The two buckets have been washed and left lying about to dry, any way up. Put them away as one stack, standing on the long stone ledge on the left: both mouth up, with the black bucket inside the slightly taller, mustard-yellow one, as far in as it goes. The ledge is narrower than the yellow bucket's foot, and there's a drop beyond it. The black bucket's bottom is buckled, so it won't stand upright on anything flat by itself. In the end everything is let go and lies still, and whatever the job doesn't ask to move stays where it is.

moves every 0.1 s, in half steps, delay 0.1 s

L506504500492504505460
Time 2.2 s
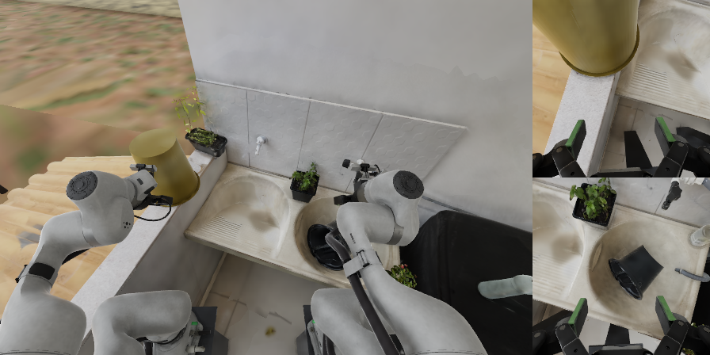C549 R582669369499589546600500501091e568624220 L401668367500588547600500499091e419623218

L514510497482508507460
L524516494471514512460
L532516496463518517463
L538514499455520519473
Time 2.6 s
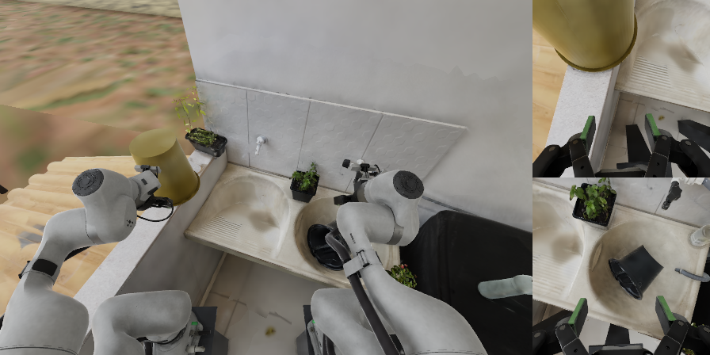C549 R582669369499589546600500501091e568624220 L403671365499591541600503495065e419621220

L542514503451522521482
L542514505449522521492
L541516507447524522500
L537516508447524522500
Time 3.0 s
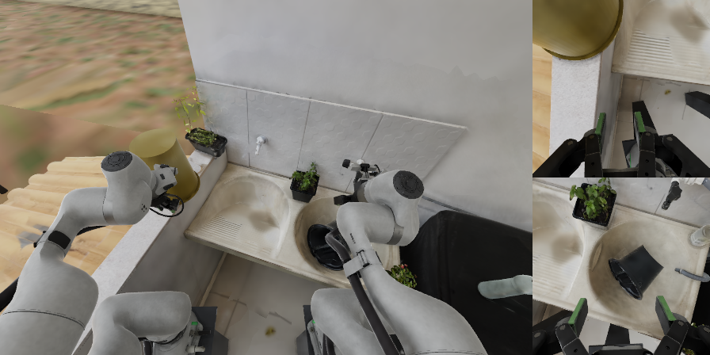C549 R582669369499589546600500501091e568624220 L409674363494598521598510484042e418612229

L535516510447524522500
L533516512445524522500
L531516514445522522500
L525516516445522522500
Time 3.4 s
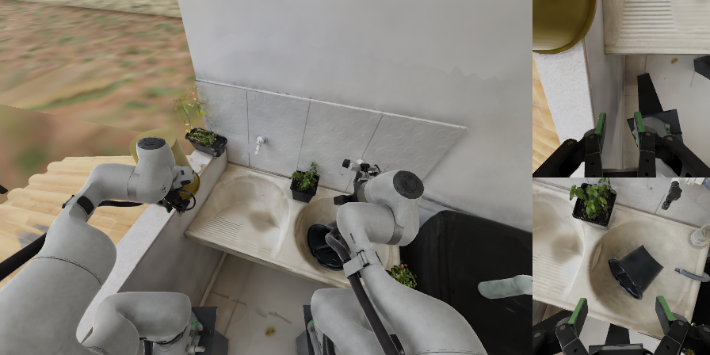C549 R582669369499589546600500501091e568624220 L415678362485599497595513470042e417603245

L523518520445522522500
L520518523445522520500
L518518525445522520500
L516518529445520520500
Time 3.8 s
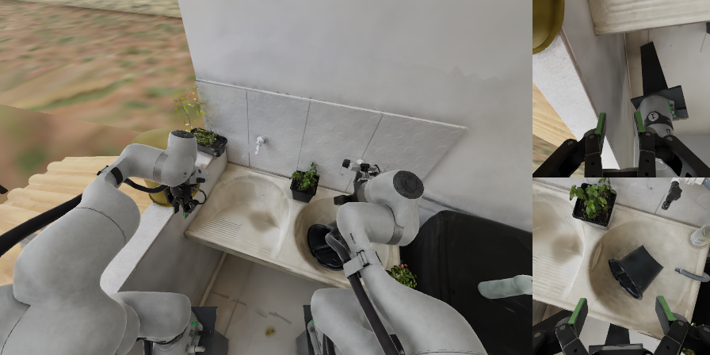C549 R582669369499589546600500501091e568624220 L418683363475593475590513458042e418598263

L514518531445520520500
L512518533443520518500
L512518535443520518500
L511520537443520518500
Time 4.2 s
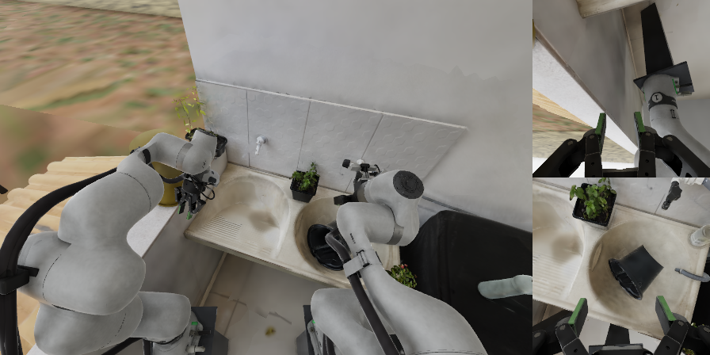C549 R582669369499589546600500501091e568624220 L420687364464581455584508447042e420597284

L511520539445518518500
L511520539445518518500
L511520541445518518500
L513520541443518518500
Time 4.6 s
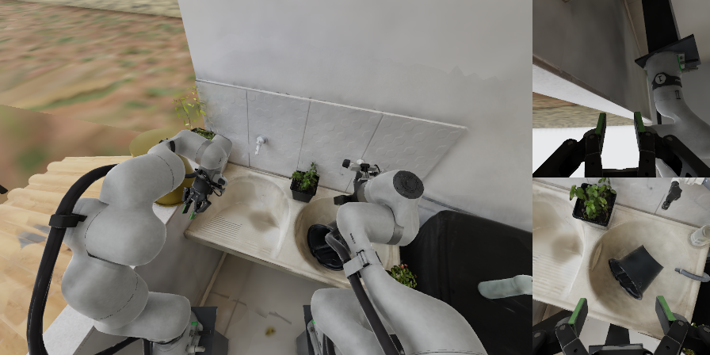C549 R582669369499589546600500501091e568624220 L421692367453564439579500439042e422601306

L513520543443518518500
L513522545443518518500
L513522547445518518500
L513522547445518518500
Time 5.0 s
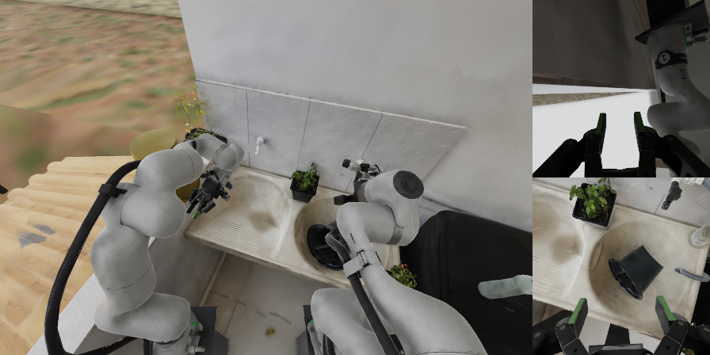C549 R582669369499589546600500501091e568624220 L422696370443541429574489434042e426612325

L515522547445516518500
L515522549445516518500
L517522551445514518500
L518522553445512518500
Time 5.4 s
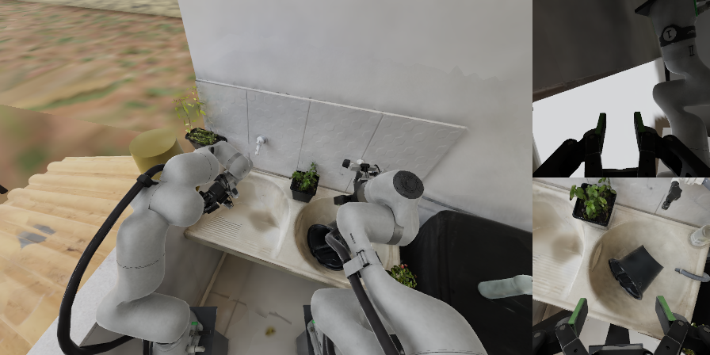C549 R582669369499589546600500501091e568624220 L423701374434516426570477432042e432626339

L518524553445512518500
L520524555445510518500
L520526555447510520500
L522526557447508520500
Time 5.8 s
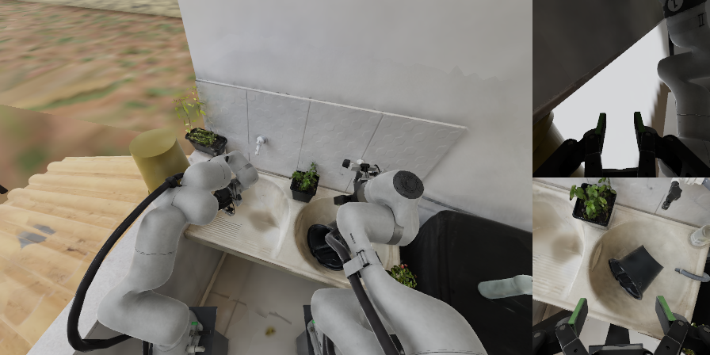C549 R582669369499589546600500501091e568624220 L423705379428491431567465435042e438643349

L522526559447506520500
L522524563447504522500
L522524567447502522500
L519524571449500521500
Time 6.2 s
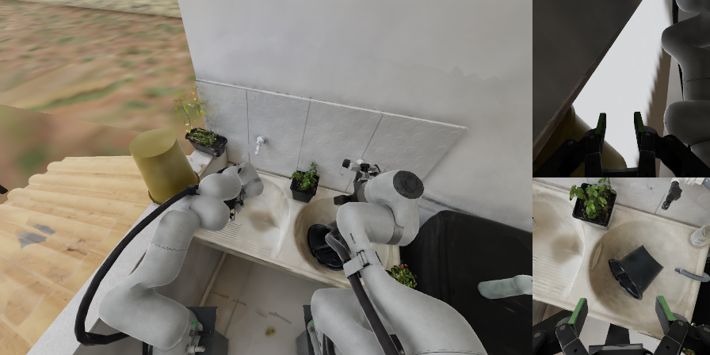C549 R582669369499589546600500501091e568624220 L424709387426466442567454442042e444662353

L515522573453496523500
L505520576457494523500
L497516572463492522500
L498512556473492518500
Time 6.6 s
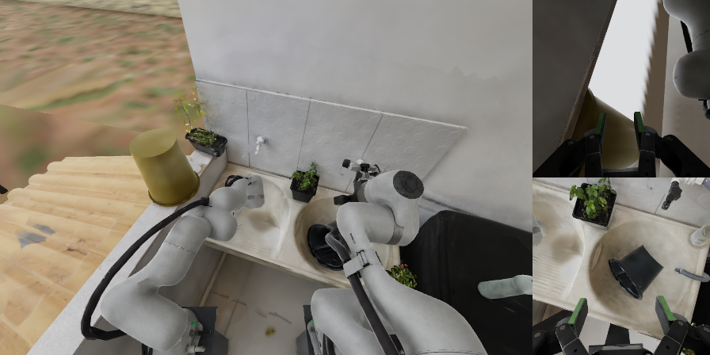C549 R582669369499589546600500501091e568624220 L423713399430444455571448453042e449680353

L493508547481492513500
L493502539489494509500
L490498537492494507500
L490498535494496504500
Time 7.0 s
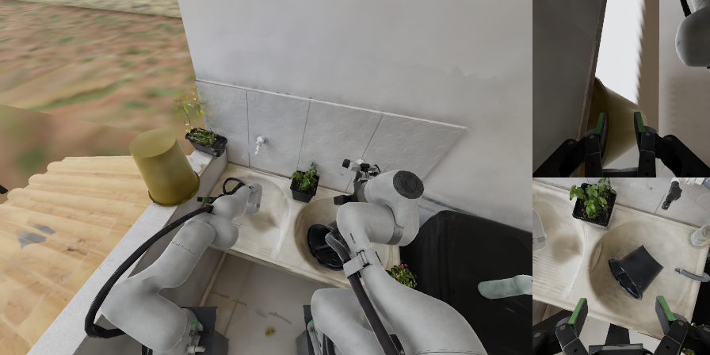C549 R582669369499589546600500501091e568624220 L420715405436434461577449461042e448691352

L492500531
L494502526496500502500
L496502524
L496502524496500502500
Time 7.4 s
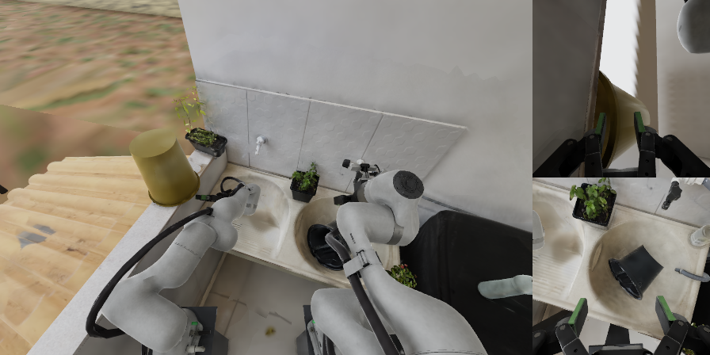C549 R582669369499589546600500501091e568624220 L418715408438431461579450464042e447694351

L496500524
L497500520
L501500516
L505500512
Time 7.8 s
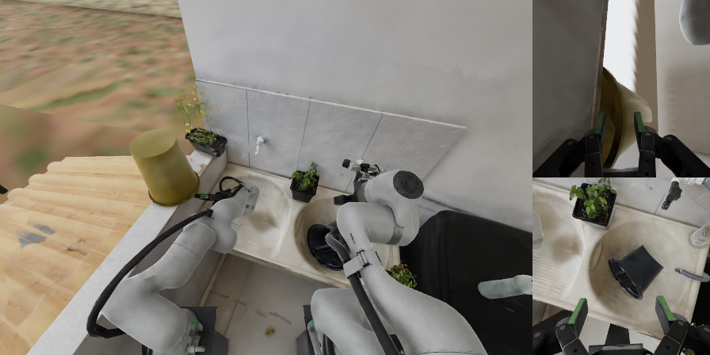C549 R582669369499589546600500501091e568624220 L416715410439430463579450465042e446697351

L507498510
L507498510
L507498510
L505498508
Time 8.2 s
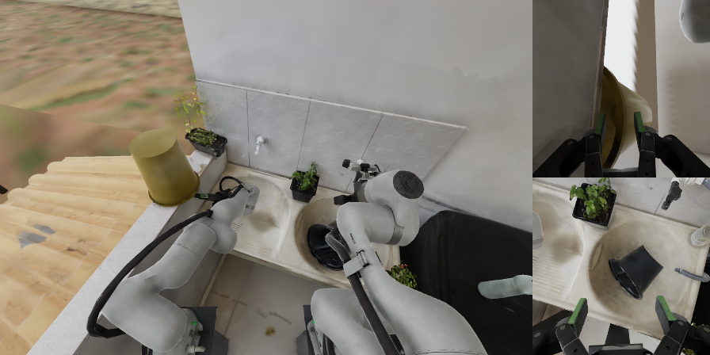C549 R582669369499589546600500501091e568624220 L416715411439430462579450465042e446698351

L504500506
hold
hold
hold
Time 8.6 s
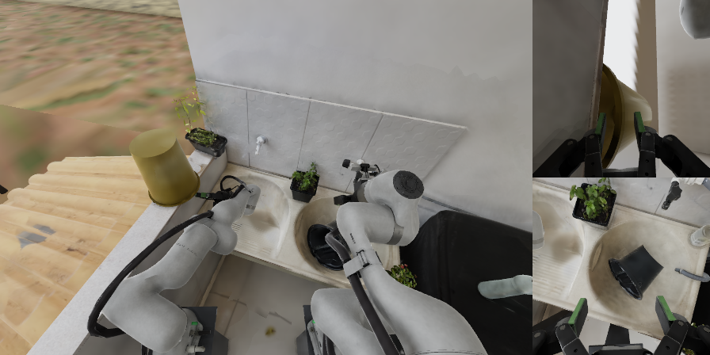C549 R582669369499589546600500501091e568624220 L417715412439430463579450465042e447699351

hold
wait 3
L487482493498500500500
L479466485
L471452480
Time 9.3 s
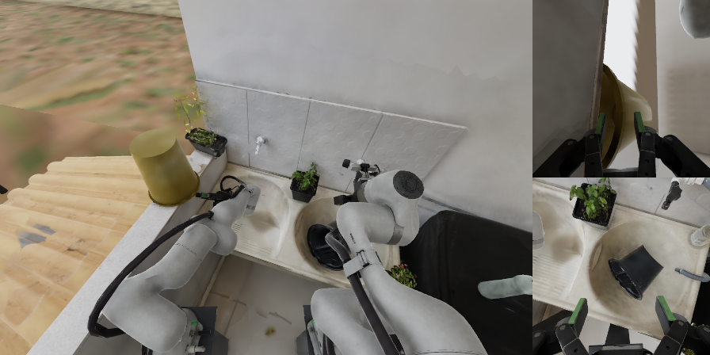C549 R582669369499589546600500501091e568624220 L417715412439430463579450465042e446700350

L464442474
L464442472
L468444472
L476454474
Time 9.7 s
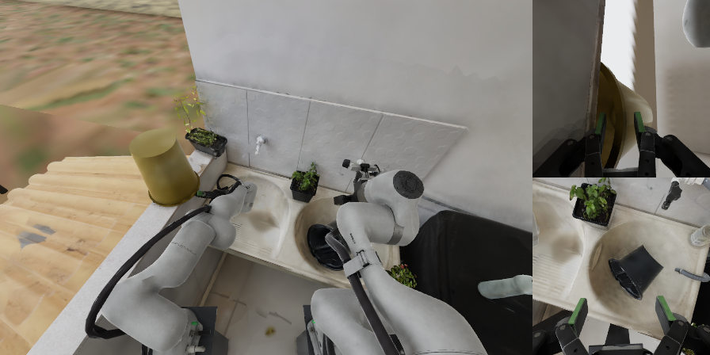C549 R582669369499589546600500501091e568624220 L413710411440429462580451465042e446691353

L482466473
L488478477496504498474
L491486479498504498474
L491490481498502498476
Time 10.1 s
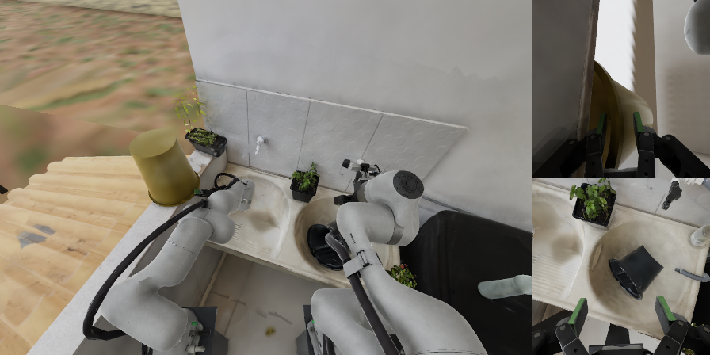C549 R582669369499589546600500501091e568624220 L411706410441429462580451466040e445684354

L491492483500502496486
L491492485
L493492484
L493492486
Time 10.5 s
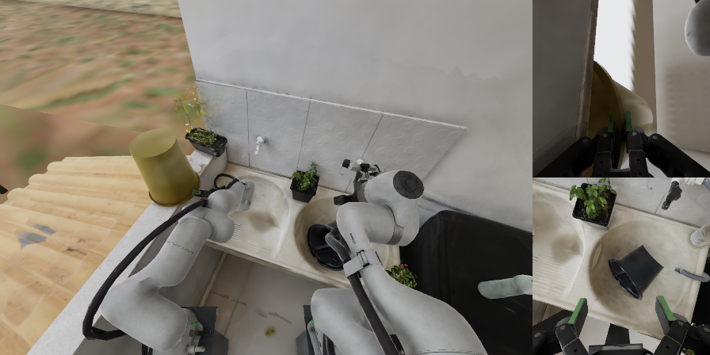C549 R582669369499589546600500501091e568624220 L411705409441428463581451466016e445682354

L493494490
L494496494
L496500496
L498502498
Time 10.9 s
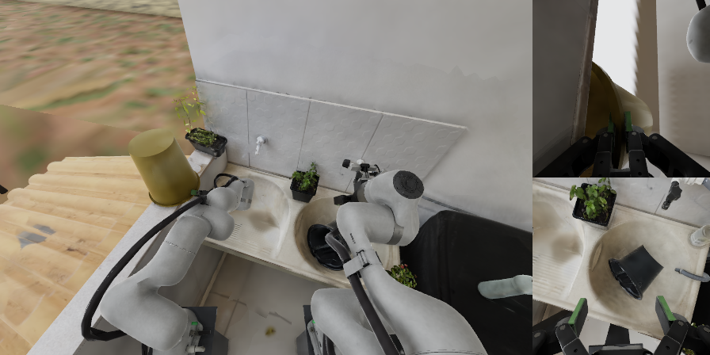C549 R582669369499589546600500501091e568624220 L410704408439430463579449465016e445678354

hold
L500502502500500502485
L502502502500500502485
L502500502500500502485
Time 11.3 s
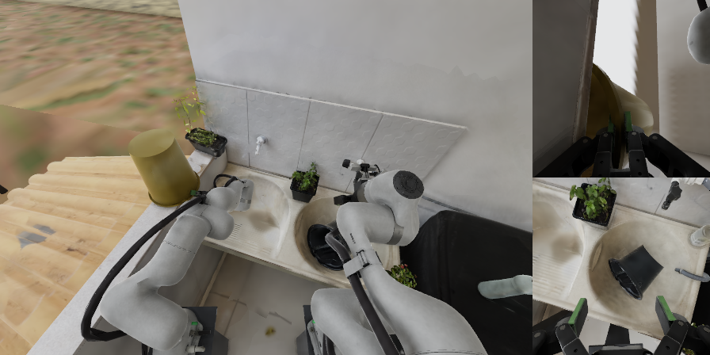C549 R582669369499589546600500501091e568624220 L410704407439430464579450465016e445677354

hold
L502494504
L504488504
L506476502
L508464501
L514436501
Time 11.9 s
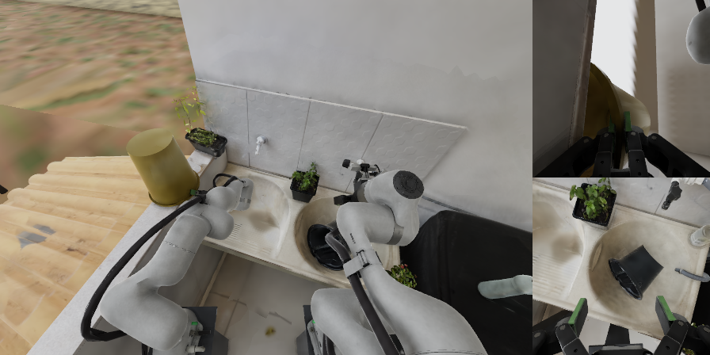C549 R582669369499589546600500501091e568624220 L410703407440429463580451465014e445676354

L516412501498500498488
L530384494502508502489
L543360487505514508490
L537388485503514508491
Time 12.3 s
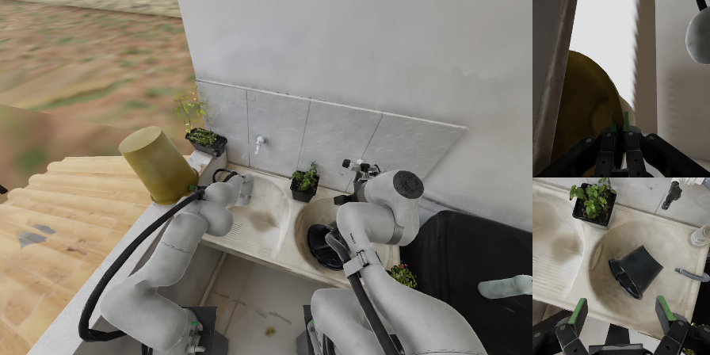C549 R582669369499589546600500501091e568624220 L411693407439431462579451463010e445668354

L529420486501510508491
L515450489499508510490
L507472491499504510490
L504480494501502510490
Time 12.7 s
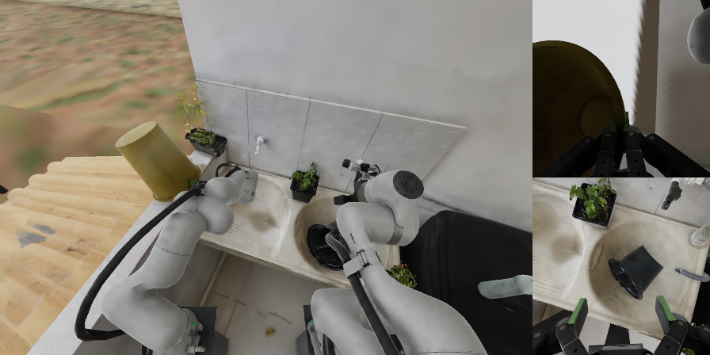C549 R582669369499589546600500501091e568624220 L415683406437432464577450459010e448658351

L504480496501502510490
L506478498503502508490
L508478499503502508490
L510482499
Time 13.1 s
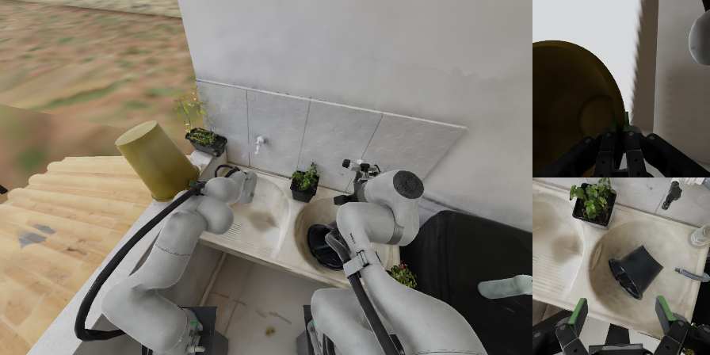C549 R582669369499589546600500501091e568624220 L414683406438430465578452459010e447658351

L510488499
L508496499
L504500500
hold
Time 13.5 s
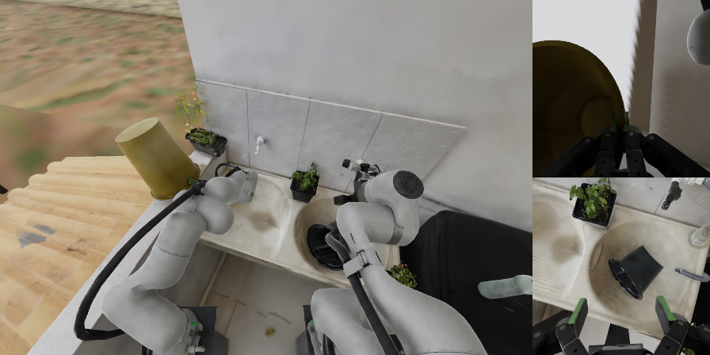C549 R582669369499589546600500501091e568624220 L415680405439429465578454458010e448657350

hold
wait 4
L512480493499492492490
L523458484499488486490
L538428471496480476490
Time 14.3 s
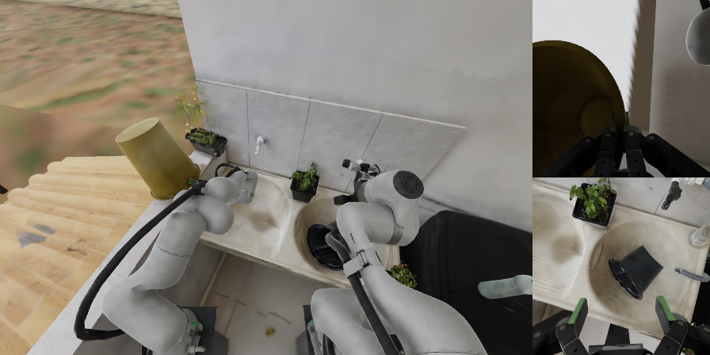C549 R582669369499589546600500501091e568624220 L416680405440429465579454458010e448656350

L549404461498478466490
L557390448495474456490
L556384440495474448490
L552390434490474445490
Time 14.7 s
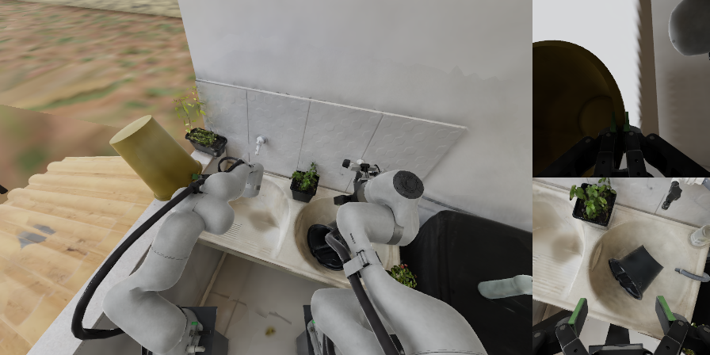C549 R582669369499589546600500501091e568624220 L424667401436436458577444469010e450647346

L546400433488476445490
L538414433488478445490
L532424438486480445490
L524436440488480445490
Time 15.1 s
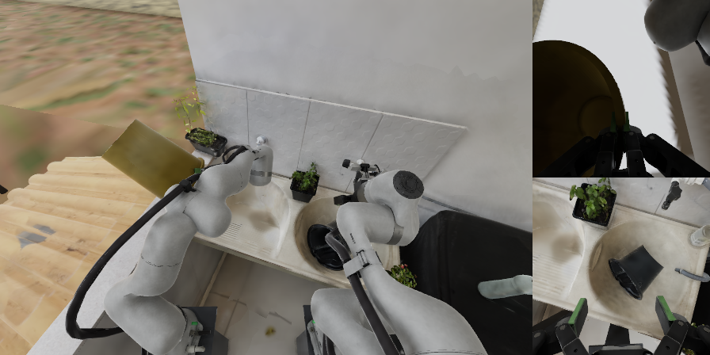C549 R582669369499589546600500501091e568624220 L432651392427452451562424480010e450634338

L520444445488482443490
L516450447490482443490
L513454451492484440490
L509458453494484440490
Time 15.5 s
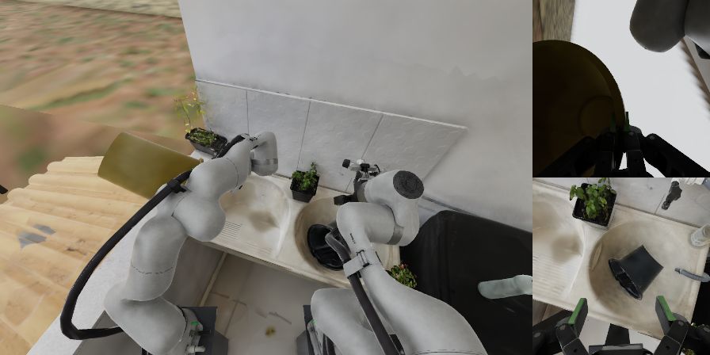C549 R582669369499589546600500501091e568624220 L434643385422467447545411490010e449626332

L503460456496484440490
L495464460498482440490
L491464462500482440490
L486466465502482440490
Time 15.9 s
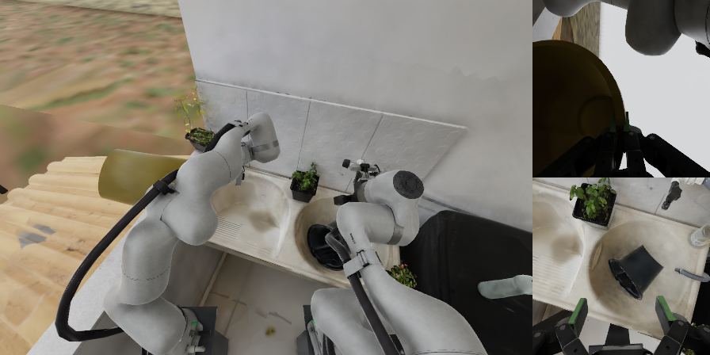C549 R582669369499589546600500501091e568624220 L435635377421490440516401495010e445619327

L482466465504482442490
L478468467506482441490
L476468470508482441490
L474468472510482441490
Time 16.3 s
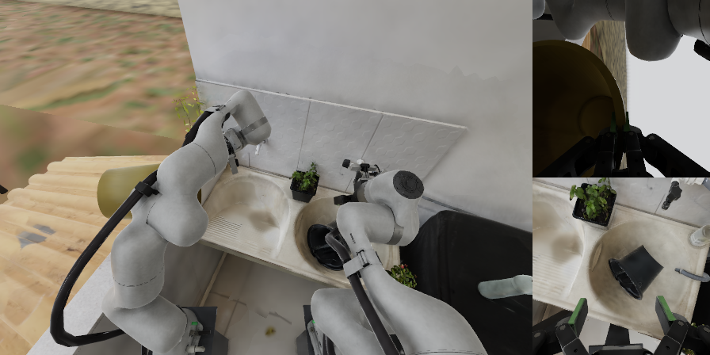C549 R582669369499589546600500501091e568624220 L431629372427511432490401495010e440614323

L474468474512484441490
L472470476514482441490
L470470478516482443490
L469472482518482443490
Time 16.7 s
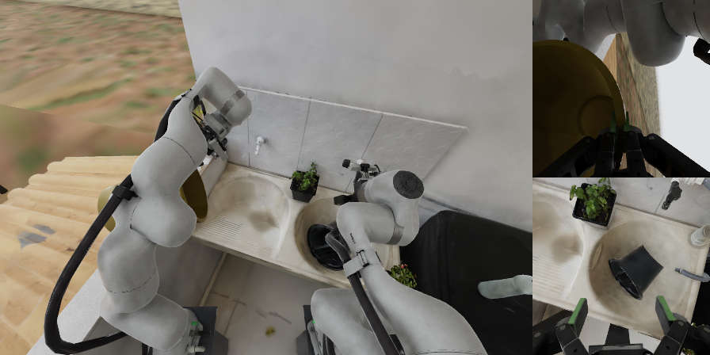C549 R582669369499589546600500501091e568624220 L426624367438529427468406489010e434610320

L469474484520480445490
L469476488522480444490
L469476490524480446490
L470478494527478448490
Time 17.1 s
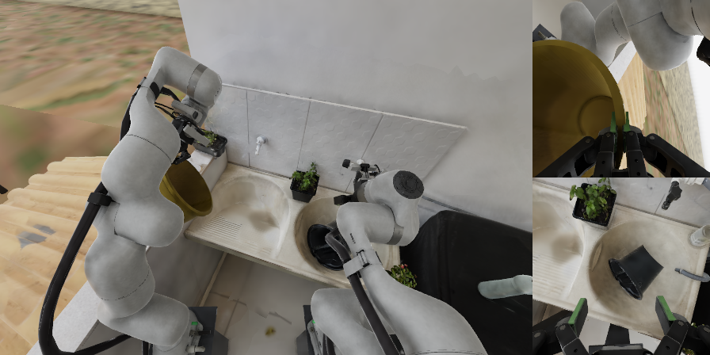C549 R582669369499589546600500501091e568624220 L419619362458547423448417478010e427606316

L472480498529478448490
L470486504531476450490
L470490508531474452490
L469494516533472456490
